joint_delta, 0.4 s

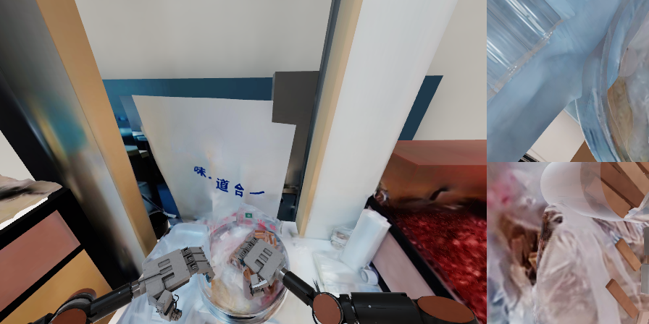R joints 142 -86 -14 69 -58 -36 -69, 485 -37 144, 10 -14 -99, -97 -22 -7, 69, tips -100 -54 143, -118 -138 144, -92 -157 141, -63 -170 138. L joints -98 -49 -48 113 -71 -10 -137, 400 198 188, 3 8 -100, 93 -38 0, 100, tips -103 48 144, -133 168 143, -102 181 142, -73 195 139. Torso joints 470. Base. Camera 116 -1 834, 90 1 -44, 0 -100 -1

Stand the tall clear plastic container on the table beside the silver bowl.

R502496500491493503513482t502497498i505507499m512519495r511519494 L500500500500500500500499t500500500i500500500m500500500r500500500 B500500500
